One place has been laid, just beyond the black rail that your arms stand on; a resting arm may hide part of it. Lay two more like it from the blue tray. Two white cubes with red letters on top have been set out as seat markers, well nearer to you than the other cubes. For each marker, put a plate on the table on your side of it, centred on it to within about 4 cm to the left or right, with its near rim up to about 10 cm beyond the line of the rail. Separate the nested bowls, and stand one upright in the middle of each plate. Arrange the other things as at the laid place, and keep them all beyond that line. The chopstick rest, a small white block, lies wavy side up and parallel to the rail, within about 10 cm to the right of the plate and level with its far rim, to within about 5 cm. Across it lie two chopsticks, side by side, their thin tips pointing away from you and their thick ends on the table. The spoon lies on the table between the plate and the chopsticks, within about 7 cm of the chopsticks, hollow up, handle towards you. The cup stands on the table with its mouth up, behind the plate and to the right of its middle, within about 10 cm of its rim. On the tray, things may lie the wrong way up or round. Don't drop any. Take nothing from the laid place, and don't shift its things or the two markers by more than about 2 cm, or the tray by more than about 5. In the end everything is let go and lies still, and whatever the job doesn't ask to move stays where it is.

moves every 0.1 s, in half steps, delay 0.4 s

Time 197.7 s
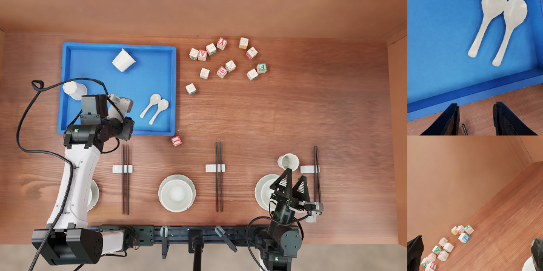C585 R576685235534498594573564475091 L442708279520595525595488470027

L526508561509532518500
L524508560509530516500
L516516533504522513500
L507518517501514512500
L505518509501510510500
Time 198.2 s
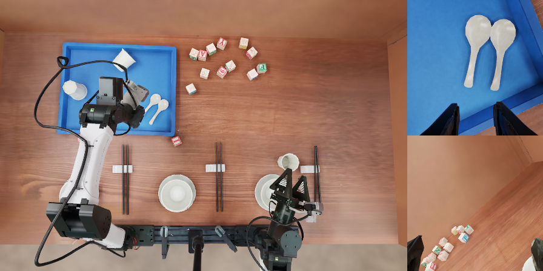C585 R576685235534498594573564475091 L449710290518596523587496450028

L505518509500508508500
L507518510502506506500
L508516514504504505500
L507518517504502505500
L508520514
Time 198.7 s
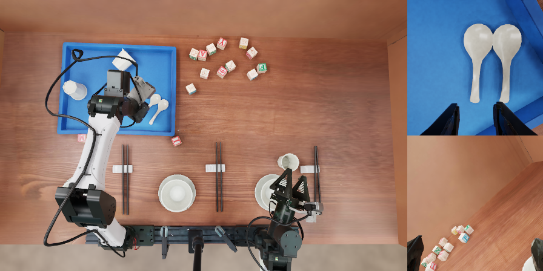C585 R576685235534498594573564475091 L450715293516597520581499441028

L508524512
L508516512
L507510510
L507506508502502506500
L507504508504502505500
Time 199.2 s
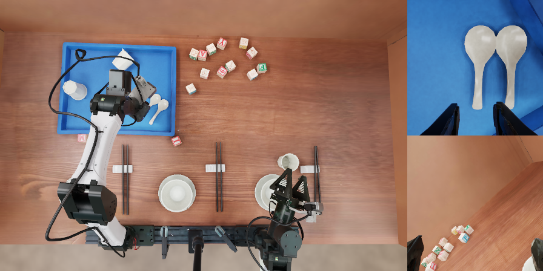C585 R576685235534498594573564475091 L450718294516597520580499440028

L507504508504502505500
L507504508
L506504505
L503502503
L501500504
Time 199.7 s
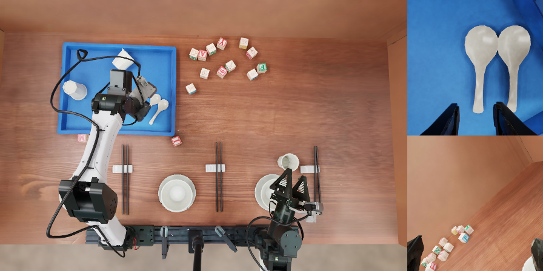C585 R576685235534498594573564475091 L450720295515597520580500440028

L501496504
hold
hold
hold
hold
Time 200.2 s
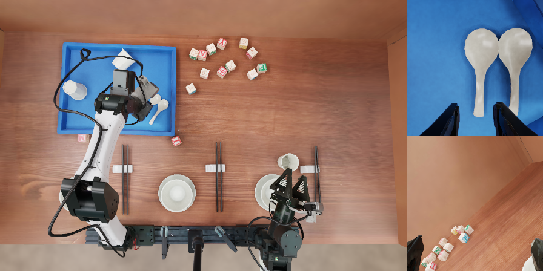C585 R576685235534498594573564475091 L451721295513597520579502439028

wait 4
L505520503498500499500
L507536504496502499500
L509540502
L506540500494502500500
L504532499
L502534499494502500500
L501528498
L501526496
